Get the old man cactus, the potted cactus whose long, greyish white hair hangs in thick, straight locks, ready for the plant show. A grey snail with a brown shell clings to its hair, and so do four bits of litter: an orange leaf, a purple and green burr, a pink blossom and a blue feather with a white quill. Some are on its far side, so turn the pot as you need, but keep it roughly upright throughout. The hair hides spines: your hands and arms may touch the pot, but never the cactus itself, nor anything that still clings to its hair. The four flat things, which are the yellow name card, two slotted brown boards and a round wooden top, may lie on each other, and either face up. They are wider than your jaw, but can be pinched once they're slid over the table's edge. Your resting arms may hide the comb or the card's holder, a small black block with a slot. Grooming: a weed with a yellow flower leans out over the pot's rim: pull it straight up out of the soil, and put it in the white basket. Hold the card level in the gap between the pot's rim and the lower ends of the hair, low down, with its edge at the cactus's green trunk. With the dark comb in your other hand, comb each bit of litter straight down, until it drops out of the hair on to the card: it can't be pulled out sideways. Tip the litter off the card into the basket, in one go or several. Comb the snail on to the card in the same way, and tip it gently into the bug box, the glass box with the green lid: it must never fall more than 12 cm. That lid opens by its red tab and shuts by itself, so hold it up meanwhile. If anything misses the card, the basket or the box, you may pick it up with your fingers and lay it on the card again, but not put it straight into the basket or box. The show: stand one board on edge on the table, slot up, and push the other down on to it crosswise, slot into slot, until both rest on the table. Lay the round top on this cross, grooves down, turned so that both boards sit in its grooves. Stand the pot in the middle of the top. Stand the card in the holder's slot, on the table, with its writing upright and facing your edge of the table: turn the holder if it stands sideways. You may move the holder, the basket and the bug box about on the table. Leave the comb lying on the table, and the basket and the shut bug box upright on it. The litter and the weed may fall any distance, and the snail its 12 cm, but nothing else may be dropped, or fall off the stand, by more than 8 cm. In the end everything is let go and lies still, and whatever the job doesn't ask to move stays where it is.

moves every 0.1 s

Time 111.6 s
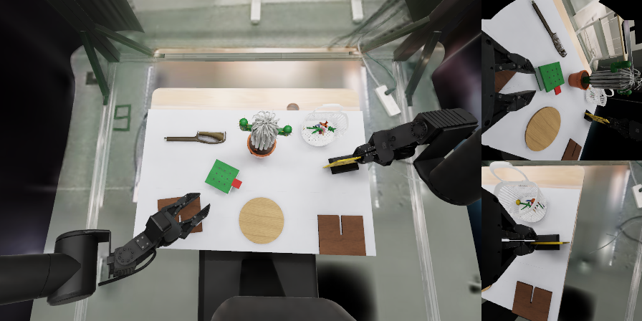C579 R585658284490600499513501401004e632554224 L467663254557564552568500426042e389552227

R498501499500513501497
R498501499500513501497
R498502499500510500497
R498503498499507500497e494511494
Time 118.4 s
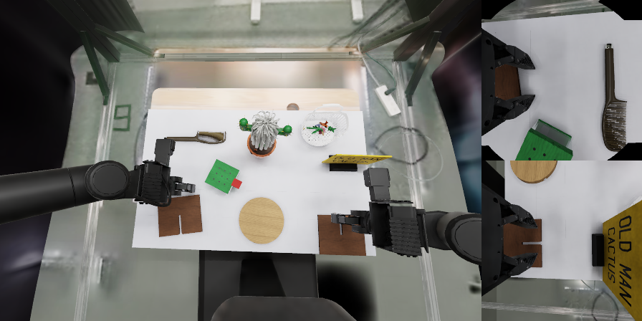C579 R578671240500600499600500496059e634551212 L444682264500600500600500496061e394553243

R501510508 L498501493
R500518516 L498501482
R501525520 L498501470
R500522515 L497501463
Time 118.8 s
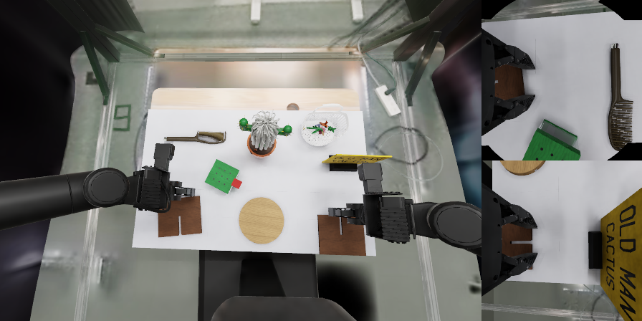C579 R579678245500600499600500496059e631556213 L444682261501600502600500496061e393552242

R500500500 L500500500500500500500
R500500500 L500500500500500500500
R500503502 L500499513504499500500
R499503503 L500501519504500500500
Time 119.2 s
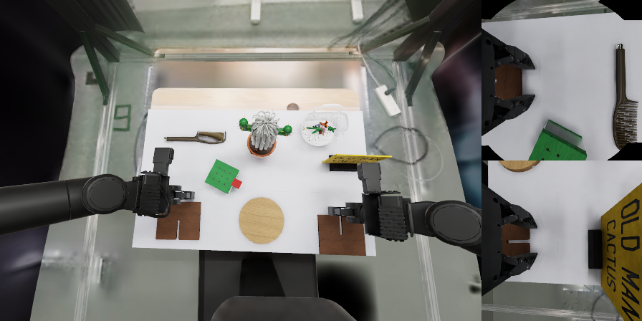C579 R579679245500600499600500496059e631557213 L444682260500600501600500496061e392552241

R498500502 L501500513
R499500502 L500499504
R499500502
R499500502
R497503504
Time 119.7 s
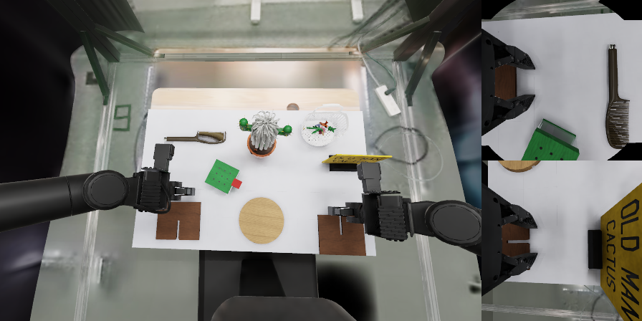C579 R579680245500600499600500496059e630558213 L444682262501600502600499496061e393552241

R495506507 L498499500
R496506505 L497499499499499501500
R498505503 L497500498
R499503501 L499500489
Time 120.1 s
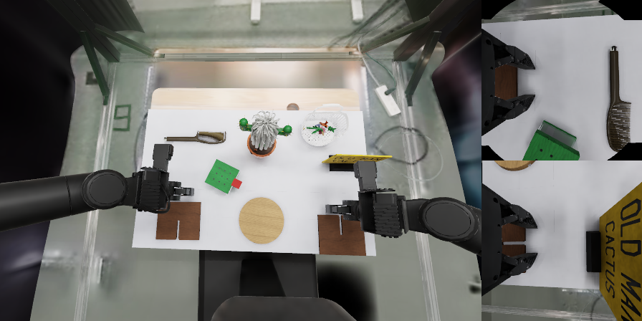C579 R578682247500600499600500496059e629560213 L443682261500600502600500497061e392552241

R498502500 L499500480
R499501493 L499501470
R498500485 L499501467
R498500474 L499501466
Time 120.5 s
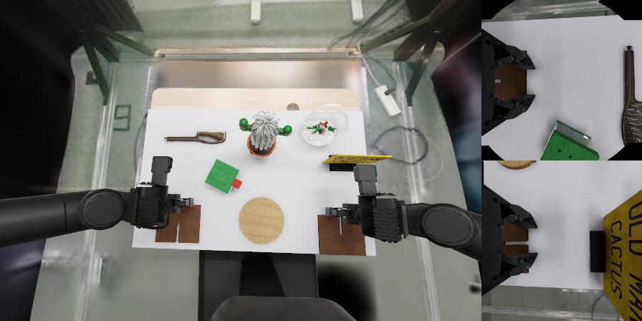C579 R578682243500600500600500496059e629559212 L443682252500600503600500497060e391552237

R498500469 L498501466
R498500473 L498501472
R497499480 L499501478
R498499488 L499500485
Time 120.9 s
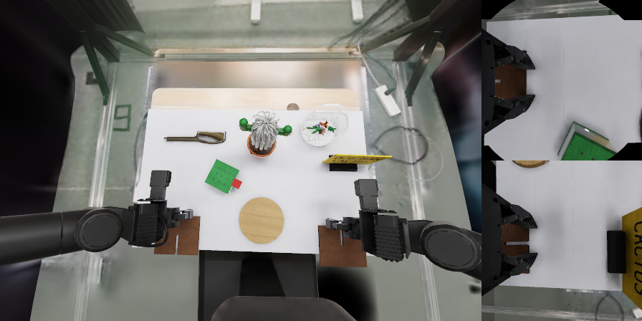C579 R578682235500600499600500496059e631557209 L443682243500600502600500497061e390551234

R498499490 L499500486
R499494496 L499496492
R499488500 L499491498
R500477494505505503500 L499478493502497496500
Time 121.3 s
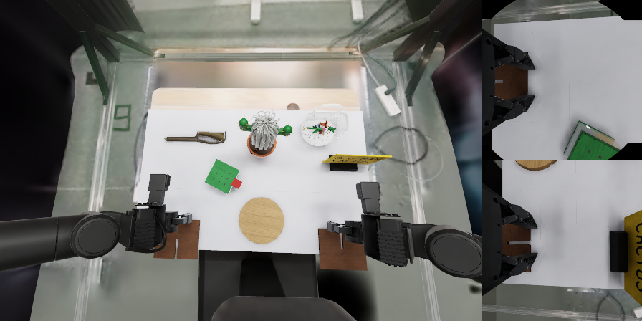C579 R578679234499600501600501494059e632554208 L443679241501600503600499497060e388549232

R499468486508511507500 L498467488504493493500
R501474461510517512500 L494473463508485487500
R502482451514523515500 L495481445511479480500
R504488434513524516500 L488488425508478480500
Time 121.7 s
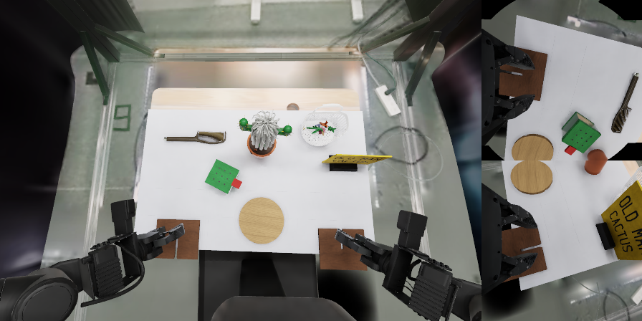C579 R577669225483595526592525470059e637541200 L442669230523595522594473519060e383539220

R505490434513525515500 L487491430509478481500
R505495440512525515500 L489499438510479480500
R503500448513525516500 L492506447509481481500e516535469
R504502468507514508500e481506462 L495505466506488489500e512523475
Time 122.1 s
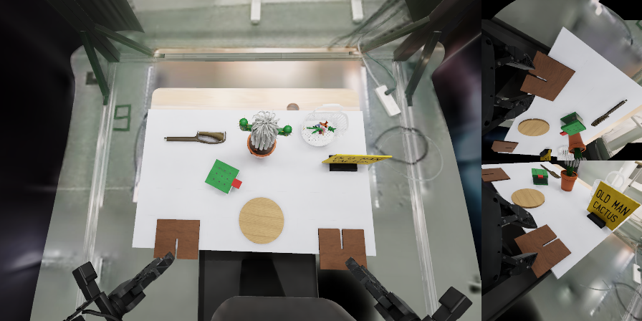C579 R578667206476582551569552450059e630544183 L439668210538581544574444538060e387548210

R503506475507515507500e476508463 L495510477505488490500
R504504493508512506500 L496510489506490491500
R502508480508515508500 L496515485508486487500
R505514487515522514500 L494523486511480482500
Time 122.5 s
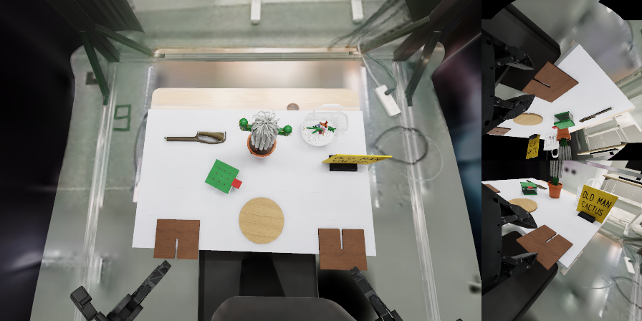C579 R579669201478570568549568446059e620549171 L437673205542567561553427544060e395558201

R504523481515526515500 L494531486512478480500
R507525490515525514500 L493528490510482484500
R507527495516525513500 L491523493508486489500
R507524499513521511500 L493515495505491493500
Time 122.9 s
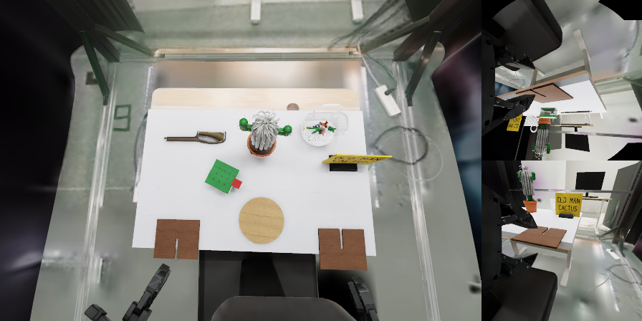C579 R581678195493549587512587452059e598563163 L435683202538548579523412542060e414574189

R504521499510517509500 L497510496503495496500
R505515501507511505500 L496505497
R501511502504506503500 L499502498
R501505503502503501500
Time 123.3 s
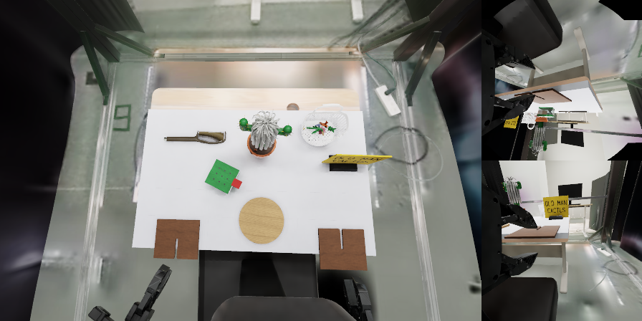C579 R583683194502541591499591459059e585574168 L434684201537545581519411541060e423579187

R500503502
hold
hold
hold
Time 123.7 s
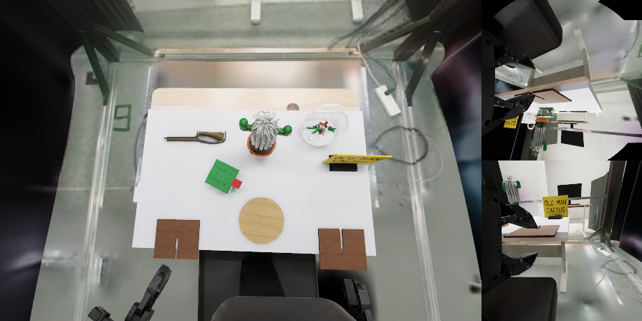C579 R582683194503541591499591459059e584575168 L434684201537545581519411541060e423578187

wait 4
R500499505 L501500504
R500499510 L501499508
R501498516 L502498516502500499500
R501498520 L503497522503500498500e491498506
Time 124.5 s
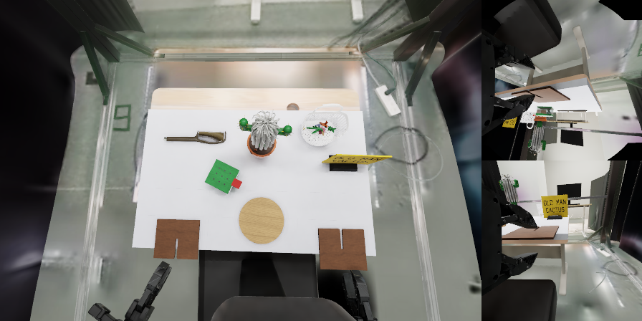C579 R583683200503541591499591459059e587573168 L435684205537544582519410540060e420577189

R501498523 L503498524503500498500
R500498522 L500497523
R500498517 L502498516502500499500
R500498511501499501500 L502498512
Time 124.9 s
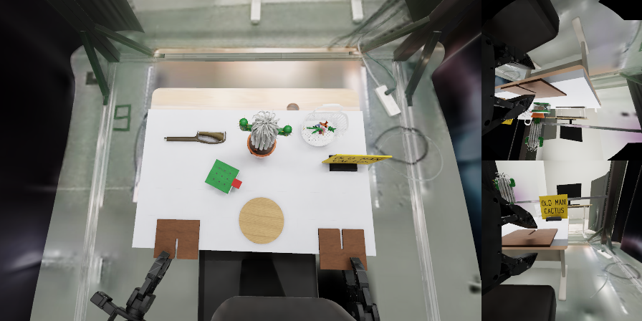C579 R583683208503540591498591460059e591572168 L435683212537541583517409538060e416576191

R500498504 L502500506
L502500503
hold
hold
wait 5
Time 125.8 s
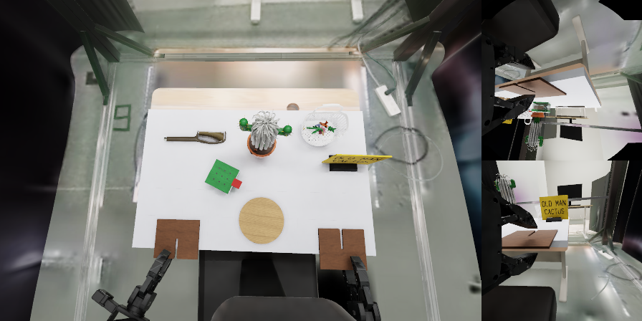C579 R583682209502540592498592460059e592571168 L436683213538541583517409537060e416576192

R500500499500500500460 L500500500500500500460
R500500500500500500460 L500500500500500500460
R500500500500500500460 L500500500500500500460
R500500500500500500467 L500500500500500500468
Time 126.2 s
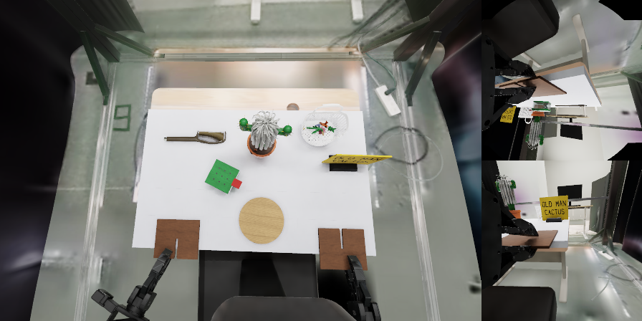C579 R583682209502539592498592461022e592571168 L436682213538540583517408536020e416576192

R500501499499500500478 L499502499499500500478
R500502499499500500479 L499504499499500501482
R500502499499500500479 L499504499499500501482
L499503498499499501482
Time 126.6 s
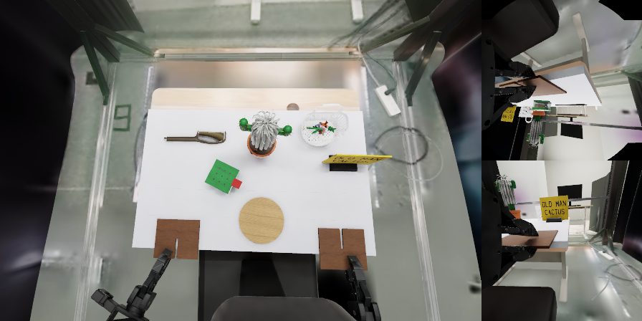C579 R583682209502540592498592460021e593571168 L436682213539539584517408535019e416576192

L499503498
L499503499
R500497500 L499503499
R500492501 L499504499
R500486502 L500498500
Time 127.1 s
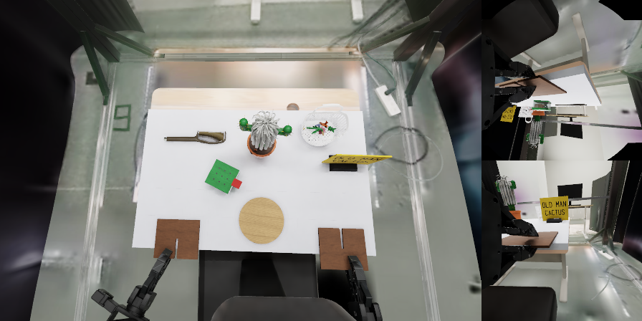C579 R583680210502540591498591460018e595569166 L436682214538539584517408536019e415576192

R501483503500500500480 L500491501
R501482503500500500483 L500484501
R501483503500501500486 L501480502
R501488501500501500489 L502478502499500499485
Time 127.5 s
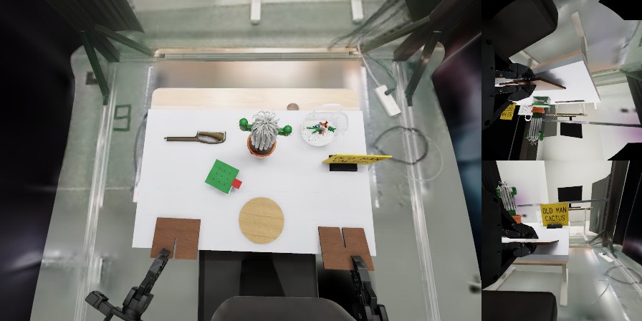C579 R583673212502540592498592460007e600563164 L436675215538540584517408536012e407570193

R501493499500500500492 L503477502499500499487
R501493499499500500494 L502482501499500500490
R501490501500500499494 L502486499498500500492
R501481506501500500494 L500491498498500500494
